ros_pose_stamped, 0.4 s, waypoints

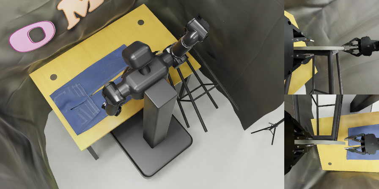R 128 -423 397, 37 -4 -93, 93 -6 37, 13. L 183 -281 303, 4 -98 -18, -89 5 -44, 40. Camera -658 515 2400, 29 -22 -93, -60 -80 0
right_pose: {position: {x: 0.1279, y: -0.4232, z: 0.3967}, orientation: {x: 0.717, y: 0.671, z: 0.125, w: 0.143}}
right_gripper: {position: 0.0130}
left_pose: {position: {x: 0.1829, y: -0.2813, z: 0.3033}, orientation: {x: 0.414, y: -0.646, z: 0.552, w: 0.326}}
left_gripper: {position: 0.0396}

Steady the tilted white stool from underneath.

right_pose: {position: {x: 0.1279, y: -0.4233, z: 0.3969}, orientation: {x: 0.718, y: 0.670, z: 0.125, w: 0.143}}
right_gripper: {position: 0.0000}
left_pose: {position: {x: 0.1839, y: -0.3147, z: 0.2953}, orientation: {x: 0.410, y: -0.655, z: 0.545, w: 0.326}}
left_gripper: {position: 0.0264}
